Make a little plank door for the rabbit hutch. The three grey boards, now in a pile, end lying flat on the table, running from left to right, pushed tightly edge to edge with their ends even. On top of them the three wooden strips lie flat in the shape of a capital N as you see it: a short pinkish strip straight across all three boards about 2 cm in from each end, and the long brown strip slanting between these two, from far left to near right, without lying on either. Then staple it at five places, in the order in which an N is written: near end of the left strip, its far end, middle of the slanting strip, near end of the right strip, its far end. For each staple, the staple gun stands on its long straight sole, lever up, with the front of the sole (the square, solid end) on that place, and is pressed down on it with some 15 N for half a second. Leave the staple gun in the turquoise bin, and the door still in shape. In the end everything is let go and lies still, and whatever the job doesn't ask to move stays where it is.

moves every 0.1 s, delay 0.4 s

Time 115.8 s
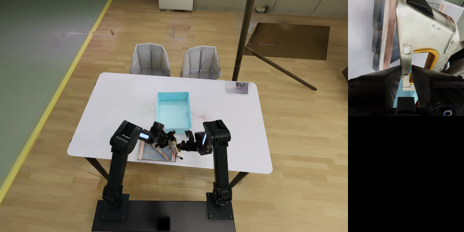C557 R507779378423557529437425481013 L503769382563575522430566475042

R499497501 L478478493
R500498501 L476475490
L479478489
L476481491
L472481492
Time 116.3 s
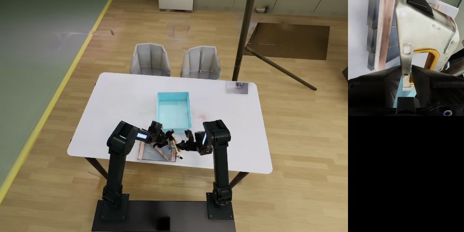C557 R506778378421554528440423479013 L498766381561576522429565474042

L472482493
R500491500 L470488497
R500482500 L467494501
R500481500 L469498503
R500478503499500498490 L482503501
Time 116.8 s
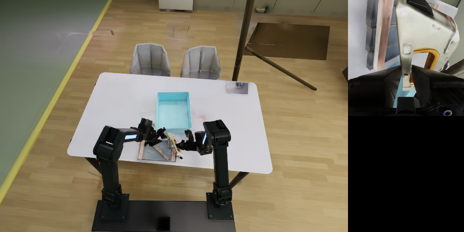C557 R505777379421554528440423478013 L485753379561576523429565473042

R500473506498501496490 L493508500
R500470510499501496490 L496511500
R500486523501503492490 L498507499
R501503532501503489490 L500502499
R501511538501504487490 L501501498
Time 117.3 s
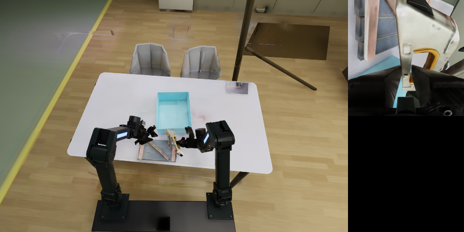C557 R505766380421554529440423477013 L474753380560577522428564473042

R503510524500503490490 L501501498
R502509524501503490490 L501501498
R500510530502503489490 L501501498
R500510540503504486490 L500501498
R502507527502503490490
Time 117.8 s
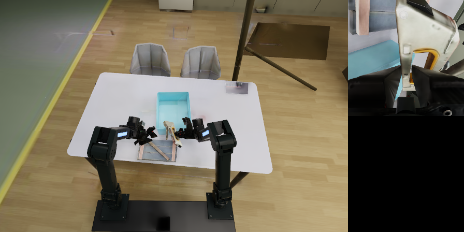C557 R504762394428561533431431476013 L473755381560577522428564473042

R503508526502503489490
R501509531502503487490
R502508541504504484490
R503505527503504489490
R504505526503504487490
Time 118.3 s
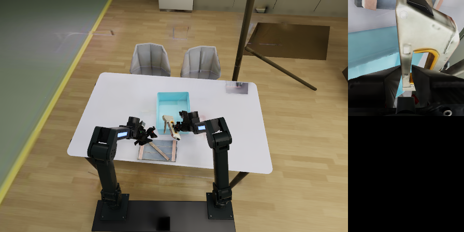C557 R502764405436568536424441475013 L473755380561576521428565474042

R503506532503503484490
R503504535504504483490
R505502536504504482490
R506502538504504479490
R507502526503504483490
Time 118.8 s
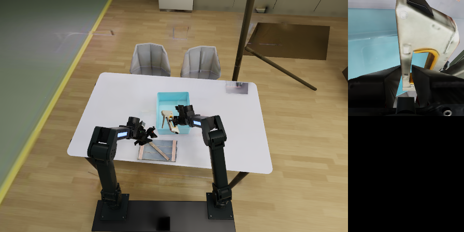C557 R501766419448575541415455474013 L473755380561576521428565474042

R509501522503504482490
R508499526504504479490
R509513524505505480490
R510529515503504485490
R511536509501504489490
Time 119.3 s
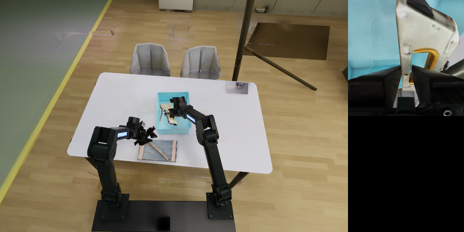C557 R499766434466582546407477472013 L473755380561576521428565474042

R512538506501504491490
R510533507503505494490
R508530510504505496490
R508520510504504496490
R509518508503504496490
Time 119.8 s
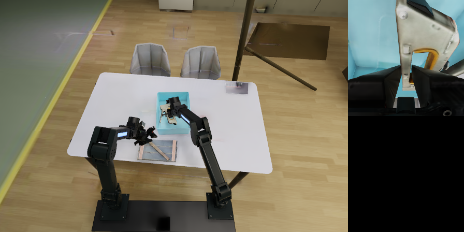C557 R499777439481586548404495471013 L473755380561576521428565474042

R509515509504504496490
R508516509504504496490
R508515507503504496490
R509511506503505496490
R509506507503505496490
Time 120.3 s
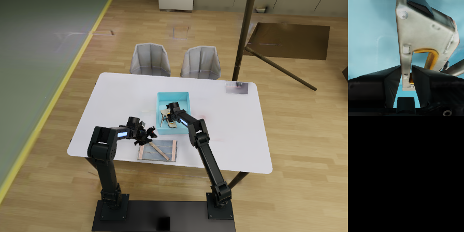C557 R499791440482585549404496471013 L473755380561576521428565474042

R509504508503505496490
R509505508503505496490
R509506506502505496490
R510507506502505496490
R510507506502505496490
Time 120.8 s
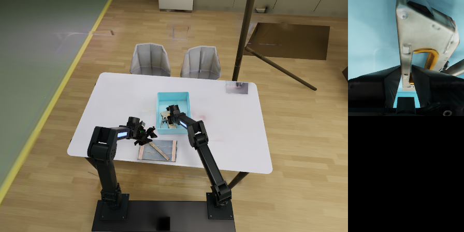C557 R499796440482585549404496471013 L473755380561576521428565474042

R510504506503505496490
R510503505502504496490
R510502504501504496490
R511502503501504496490
R510502502501504496490
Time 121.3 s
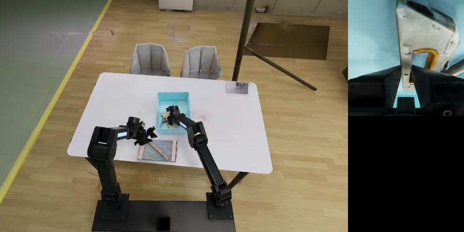C557 R499799441481585550404496471013 L473755380561576521428565474042

R510502503501504496490
R509502502501504496490
R507501501500503497490
R504501500
R502502500
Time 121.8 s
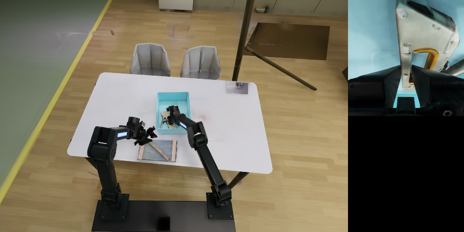C557 R499799441482584551404497471013 L473755380561576521428565474042

R501502500
R501501499
R501501499
R501501499
R501501499
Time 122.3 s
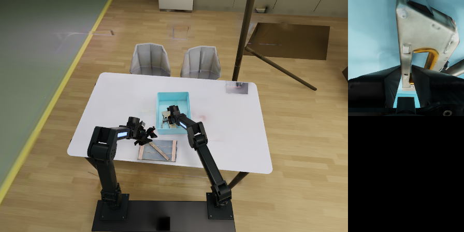C557 R501799442486584552403500474013 L473755380561576521428565474042

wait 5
R501501499500500500520
R501501499500500500520
R500491499500500500515
R500483497
R500468497
R499458497
R499455496
